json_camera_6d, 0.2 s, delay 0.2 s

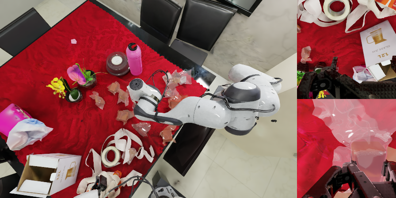R -69 45 993, -3 35 94, -27 90 -34, 39. L -231 353 550, -37 4 93, -58 77 -26, 87. Camera 1022, 0 -32 -95
{"right": {"position": [-0.069, 0.045, 0.993], "rotation": [0.962, 0.266, -0.069, -0.273, 0.900, -0.340], "gripper": 0.039}, "left": {"position": [-0.231, 0.353, 0.550], "rotation": [0.728, 0.634, 0.262, -0.578, 0.772, -0.264], "gripper": 0.087}}

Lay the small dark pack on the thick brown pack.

{"right": {"position": [-0.117, 0.065, 0.974], "rotation": [0.958, 0.282, -0.051, -0.279, 0.879, -0.386], "gripper": 0.000}, "left": {"position": [-0.231, 0.353, 0.550], "rotation": [0.728, 0.634, 0.262, -0.578, 0.772, -0.264], "gripper": 0.087}}
